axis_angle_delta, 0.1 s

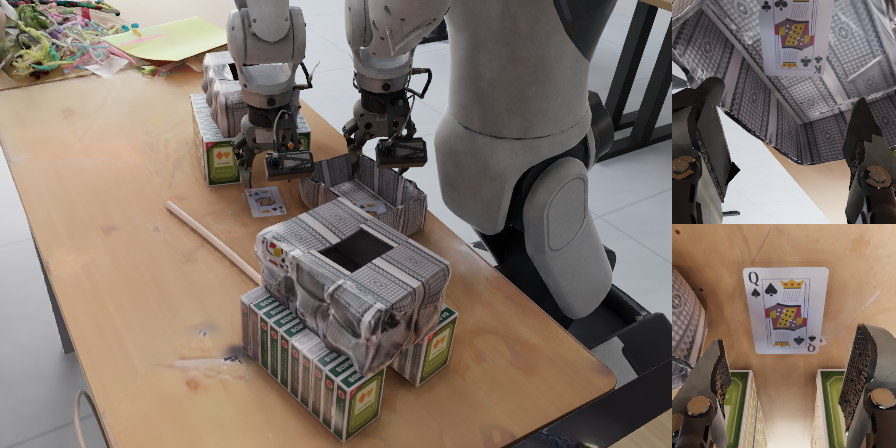R 330 -132 62, -2 -4 -100, 96 -29 -1, 65. L 192 -24 105, -9 -4 -99, 90 -43 -7, 61. Camera 745 679 630, -46 -67 -58, -84 53 5

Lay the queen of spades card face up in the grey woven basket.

right position: -0.1 -0.2 -0.2; rotation: 0.82 0.52 0.24 0.1; gripper: 6.5
left position: 0.2 2.5 1.0; rotation: 0.18 0.04 0.98 2.0; gripper: 6.0
